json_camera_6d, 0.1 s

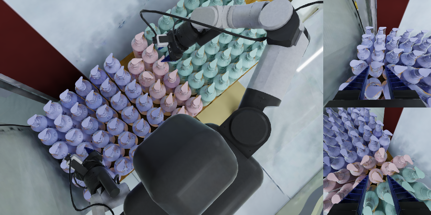R -3 -230 1004, -62 27 74, -22 -96 17, 55. L -332 189 952, -61 -42 67, 66 -74 13, 50. Camera 1230, 0 -17 -99
{"right": {"position": [-0.003, -0.230, 1.004], "rotation": [-0.756, 0.064, -0.652, -0.224, -0.960, 0.165], "gripper": 0.055}, "left": {"position": [-0.332, 0.189, 0.952], "rotation": [-0.445, -0.522, -0.728, 0.661, -0.740, 0.127], "gripper": 0.050}}

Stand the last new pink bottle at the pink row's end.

{"right": {"position": [0.027, -0.219, 0.987], "rotation": [-0.781, 0.027, -0.623, -0.164, -0.973, 0.162], "gripper": 0.056}, "left": {"position": [-0.333, 0.189, 0.952], "rotation": [-0.444, -0.522, -0.728, 0.661, -0.740, 0.127], "gripper": 0.050}}
